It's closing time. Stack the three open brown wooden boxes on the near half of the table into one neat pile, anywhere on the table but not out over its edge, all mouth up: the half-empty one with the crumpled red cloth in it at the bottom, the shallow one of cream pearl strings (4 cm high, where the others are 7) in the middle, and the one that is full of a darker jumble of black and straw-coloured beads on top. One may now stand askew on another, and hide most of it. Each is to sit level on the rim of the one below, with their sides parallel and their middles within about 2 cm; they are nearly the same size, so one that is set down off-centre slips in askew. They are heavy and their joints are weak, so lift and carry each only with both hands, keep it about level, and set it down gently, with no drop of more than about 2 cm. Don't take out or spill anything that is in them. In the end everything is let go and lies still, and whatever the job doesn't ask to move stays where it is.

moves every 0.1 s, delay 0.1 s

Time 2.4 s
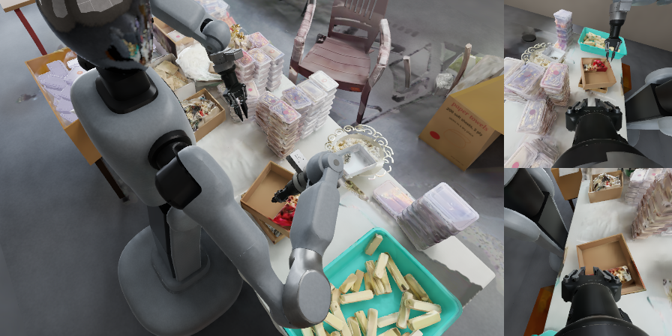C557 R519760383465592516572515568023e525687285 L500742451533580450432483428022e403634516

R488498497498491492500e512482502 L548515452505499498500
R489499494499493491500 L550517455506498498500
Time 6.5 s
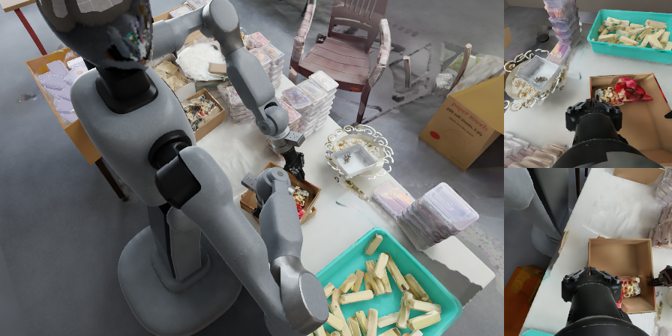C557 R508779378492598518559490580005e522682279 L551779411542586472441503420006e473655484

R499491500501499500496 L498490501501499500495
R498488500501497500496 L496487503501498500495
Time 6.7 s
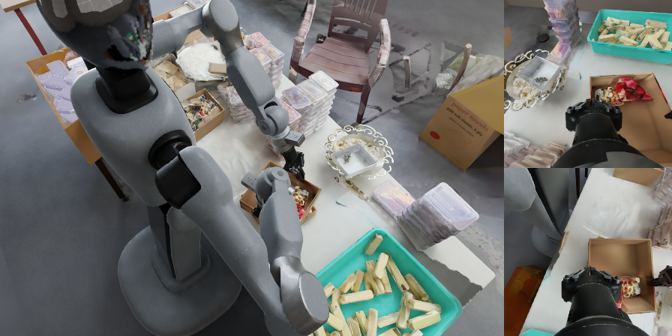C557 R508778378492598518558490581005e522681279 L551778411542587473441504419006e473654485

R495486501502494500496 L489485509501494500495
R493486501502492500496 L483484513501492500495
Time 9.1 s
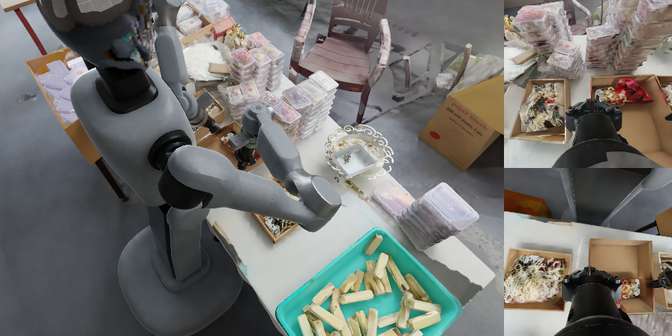C557 R488781424478597497438488577005e543697347 L469780474535587534562506422005e425655516

R502504504 L499504504
R502501502 L500502501
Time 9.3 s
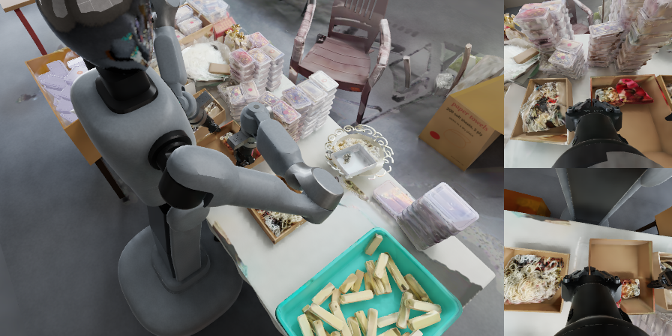C557 R488782425478598497438488577005e544695349 L469781475535587534562506422005e424655516

hold
hold
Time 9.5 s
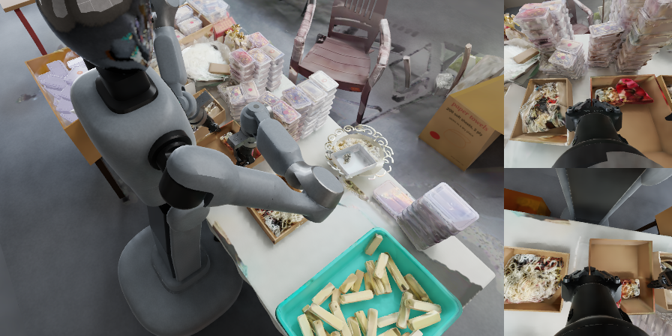C557 R489782426478598497438489577005e544695350 L469781475535587534562506422005e424655516

R502503500 L499503499499499500495
R503505501500499500496 L498505499
R503510501500498500496e506487509 L498510500500498500495
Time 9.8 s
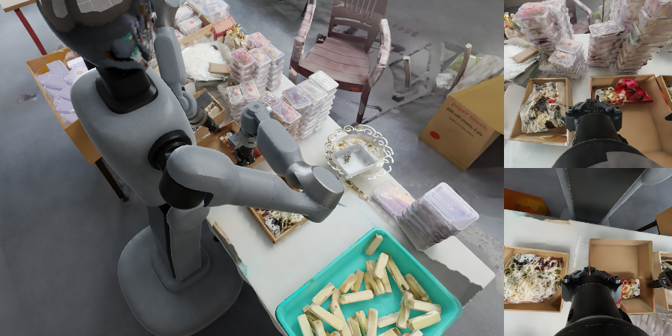C557 R489782426478598497437488577005e544694350 L468782475535587534562505422005e424656516

R503515501e506485512 L499515500
R504516500 L501516499500498500495
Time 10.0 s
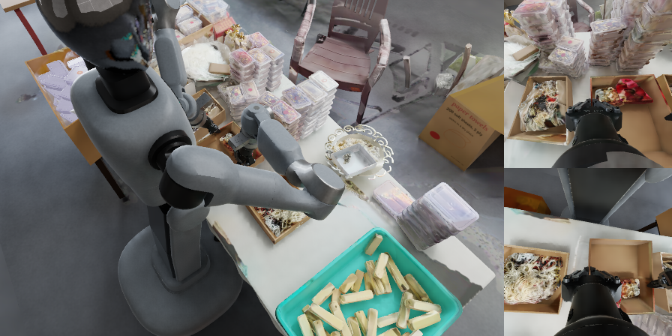C557 R489785426478597497436488576005e545692352 L468785475535587534563505423005e425658516

R503516500 L501516500
R502513500 L500513500
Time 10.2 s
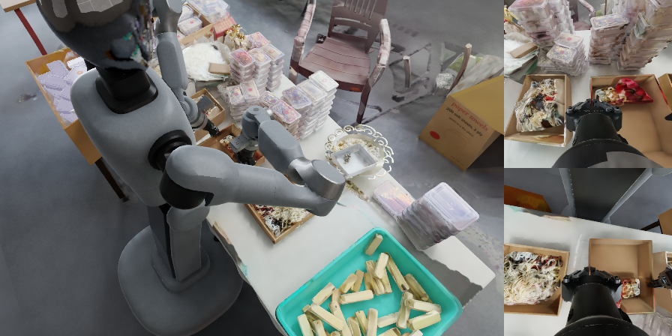C557 R490788426479598497436489576005e545692353 L468788475534587535564505423005e426661515

R500510500e501495507 L500509500
R501506500e503491508 L500505500
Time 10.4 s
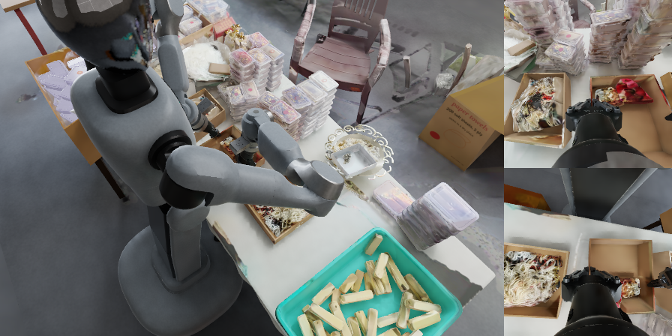C557 R489790426478598497436488576005e545691354 L468790475534587535564506423005e427662515

R502503500 L501503500
R502502500 L501502500
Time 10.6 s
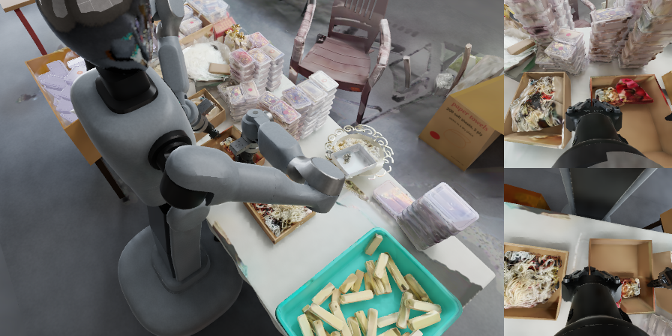C557 R489791426478598497436488576005e545690355 L468790475534587535564505423005e427663515

hold
hold
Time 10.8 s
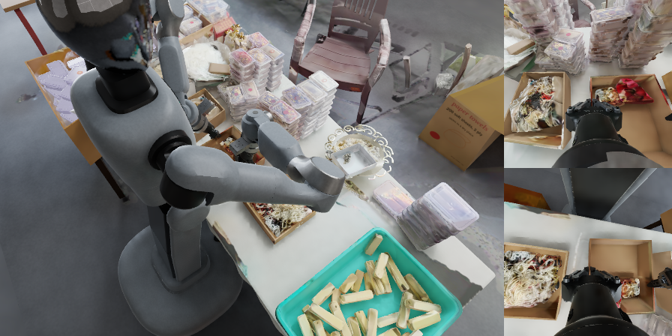C557 R489791426478598497436488576005e545690355 L468791475534587535564505423005e427663515

hold
R500501500500499500514 L500500500500500500514
R499500500500500500509 L499500500500500500514
R499500500500500500507 L499500500500500500512
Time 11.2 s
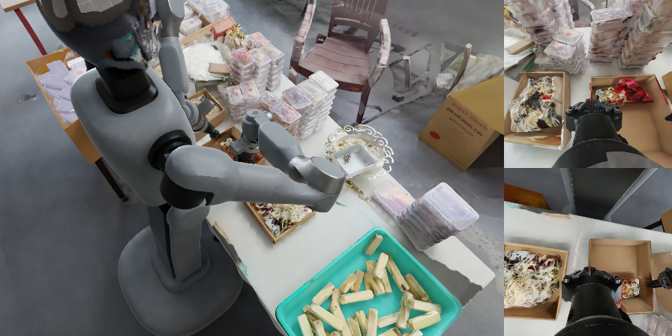C557 R490791426479598496436489576013e545690355 L468791475534587535564505424015e427663515

hold
hold
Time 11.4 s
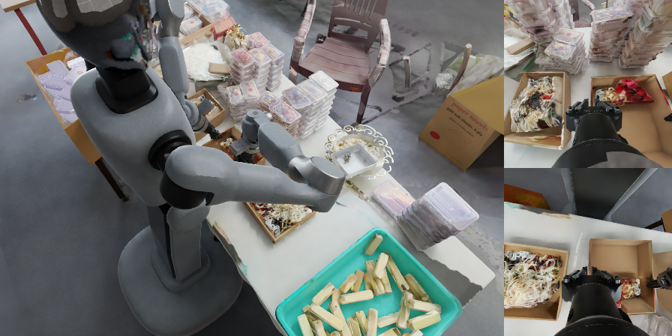C557 R490791426479598496436489576013e545690355 L468791475534587535564505424018e427663515

hold
R499496501 L499497499
R499493501 L499494499
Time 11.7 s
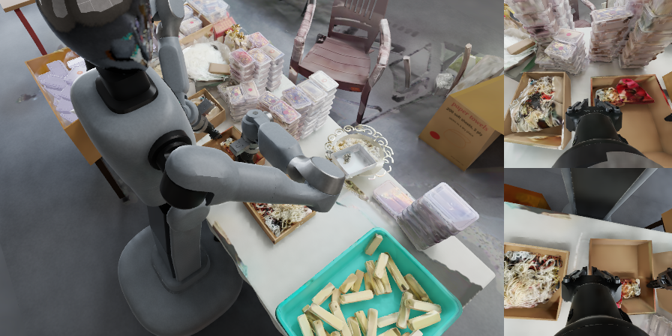C557 R490791426479598496436489576013e545690355 L468790476534587535564506424018e427662515

R499484501e506486502 L500486499
R500478501e507482502 L500480499
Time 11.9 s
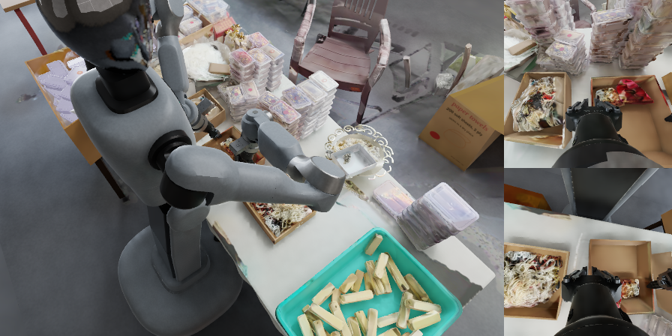C557 R489789425478597496436489576013e546688355 L468788476534587535564506424018e426661515

R504473497499499499509 L502478496
R506472490496498499509 L504479493
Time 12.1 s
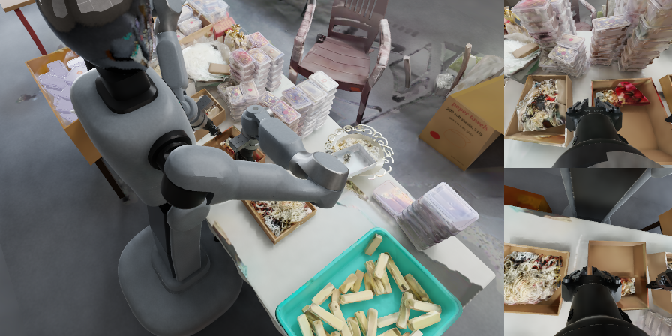C557 R490784424479598494436490576015e548684356 L468784476534587535565506424018e425658516

R517468475487497497507 L515487484498503499500
R528466459479495495500e509459519 L524494476497504499500
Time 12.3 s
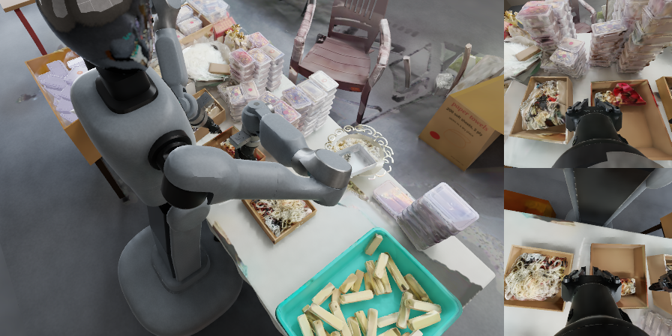C557 R492778418480597485434498575021e549679357 L470781474535587534564505423018e427657515

R536470458476496493500e506457525 L528500472497505499500
R542476457475497491500 L529502474496505499500
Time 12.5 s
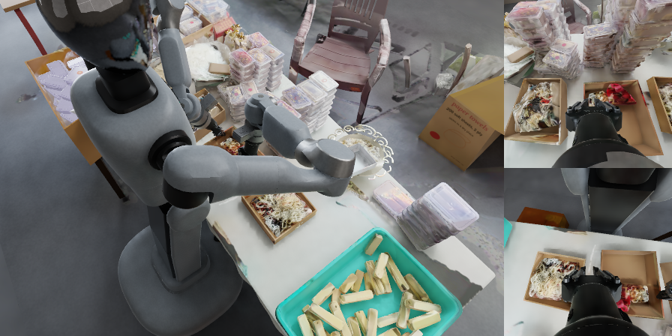C557 R498771409485593467432514572022e550672361 L476780468537588531561503421018e430658514

R543483462475501491500 L528501475495505500500
R547487466475505489500e487438551 L531497475494505500500e520494493
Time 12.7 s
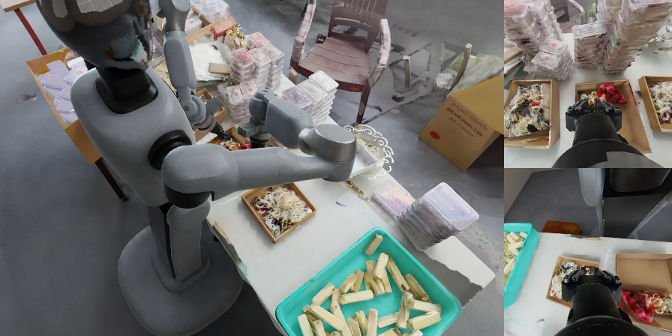C557 R505767400488586451433530568022e550661369 L481781463537589527558500419018e434658513

R551496468481510487500e489456533 L535492469494504501500e527491489
R550503467487512486500 L541488466494504501500
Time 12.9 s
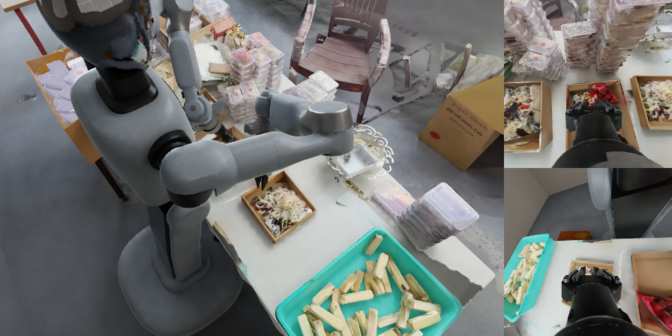C557 R515766394492579439440545566022e548653375 L486780457536591522556497417018e439657511

R529511463503507490500 L542491461497502502500
R511516463518501493500e514467452 L539496461500498504500e555500467
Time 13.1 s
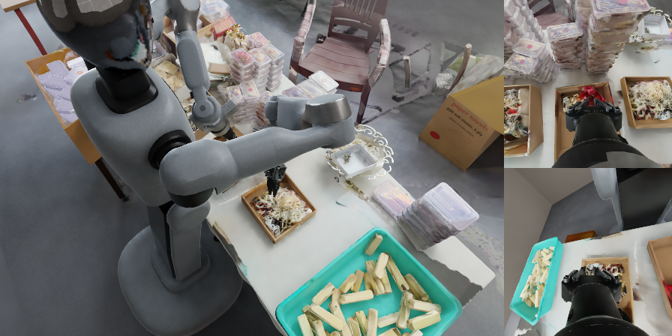C557 R523769388495580440449550570022e549648371 L494778449535592519555496417018e447657506

R499514460523496503500e515466431 L539499458500498504500e556502462
R501512460522493510500 L543499463501498503500
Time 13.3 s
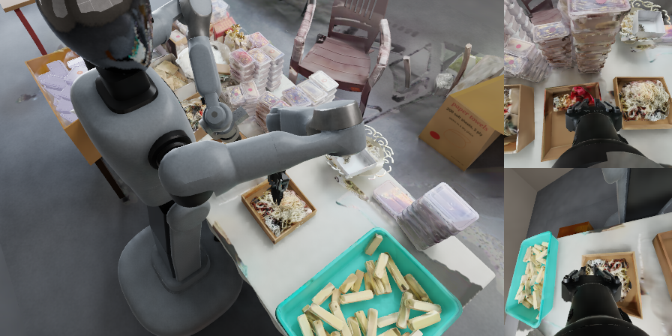C557 R524772381497589455446537576022e552643358 L501778440531593519556498417018e457658500

R508513463515497517500 L541503465499499504500
R514514466508500521500 L541505464497500503500
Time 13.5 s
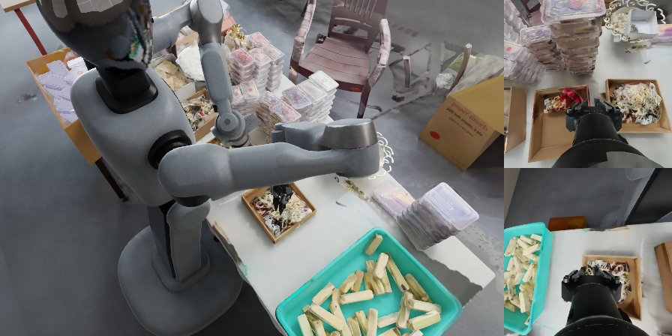C557 R524775373487593465439521577022e554641343 L509778432528594518556499417018e465660493

R523518477504502517500 L534509475497500502500
R523521483500503513500 L525513481e509521486
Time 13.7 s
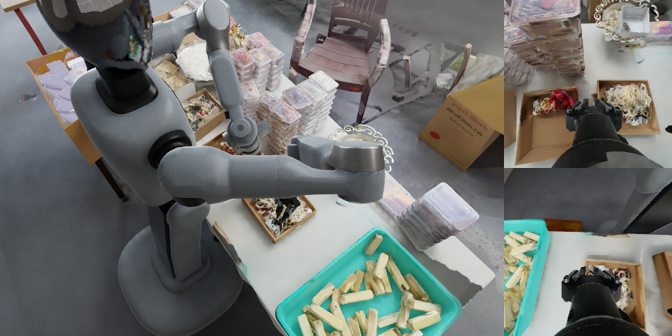C557 R528778368475592469438510578022e554643334 L516779426526595516556498417018e469663489

R513519492499502507500 L514515491499499501500e503519492
R509516497500502502500 L506514494
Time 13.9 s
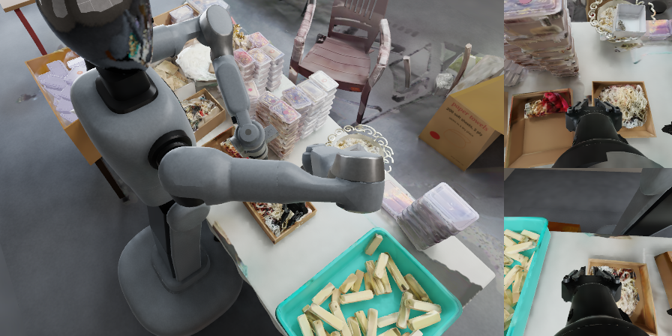C557 R532782366469590468438507578022e554646332 L519783424526595516556499417018e470666486

R501508500 L503507498
R500503501 L501503498
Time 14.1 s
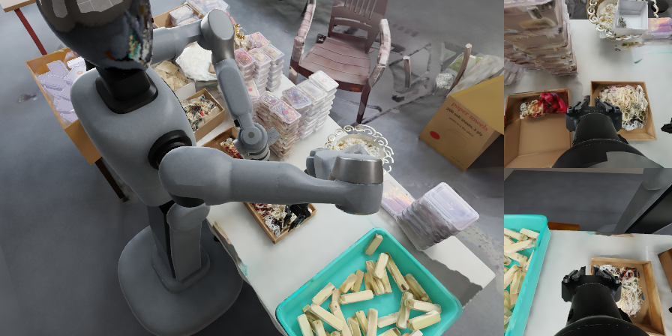C557 R532784365468589468439506579022e554648332 L520784424525595516557498418018e470668486

R500500502 L500500499
L500500498
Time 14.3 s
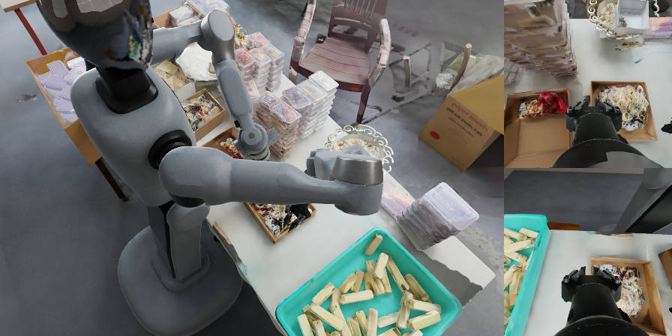C557 R532784366468590469439506579022e554648332 L520784424525595516557498418018e470668485

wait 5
R500503500500500500494 L500503500
R501506501499500500494 L501506500
R502512502499500500495 L501513502499501500500
